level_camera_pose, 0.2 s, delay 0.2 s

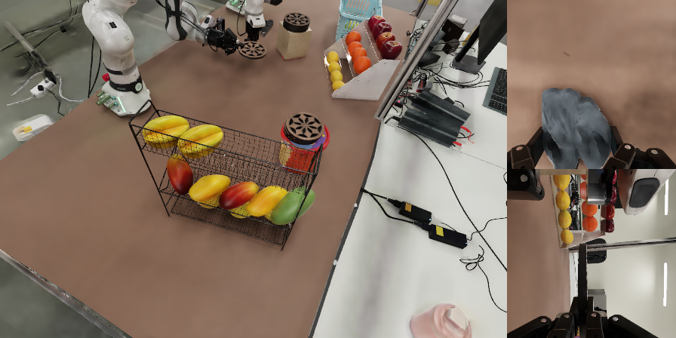R -10 730 1235, 91 0 -41, 0 -100 0, 10. L 42 862 1415, -1 100 1, -40 1 -91, 75. Camera 871, 5 81 58, 100 -6 0
R497683559591500459500400500010 L510715604499600501460501409075

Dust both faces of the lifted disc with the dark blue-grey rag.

R497683559591500459500400500000 L509717603500600500459500409087
